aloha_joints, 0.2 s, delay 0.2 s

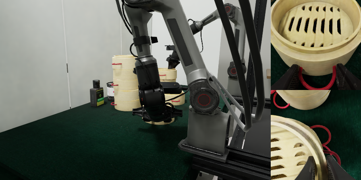R joints -10 94 -62 0 40 -2, 375 -372 145, 38 -6 -92, -14 -99 0, 14. L joints 9 118 -10 70 -60 13, 196 158 32, 33 -75 -57, -91 -41 2, 43. Camera -106 773 289, 53 -82 -22, -84 -54 0
[0.158, 2.051, -0.179, 1.215, -1.051, 0.220, 0.43, -0.173, 1.648, -1.086, 0.001, 0.696, -0.040, 0.14]

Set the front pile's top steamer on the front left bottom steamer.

[0.152, 2.062, -0.188, 1.201, -1.049, 0.236, 0.00, -0.025, 1.567, -1.142, -0.101, 0.827, 0.207, 0.00]
